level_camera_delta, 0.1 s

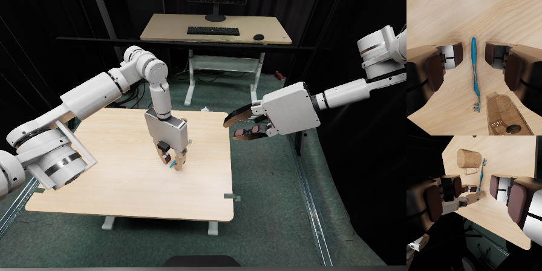R 109 529 508, -76 61 22, 59 79 -18, 61. L -131 722 480, -1 100 0, -84 -1 54, 51. Base. Camera 732, 0 74 67, 100 -1 0

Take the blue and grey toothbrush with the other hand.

R500500500500500500499 L500500501500499500490 B500500500
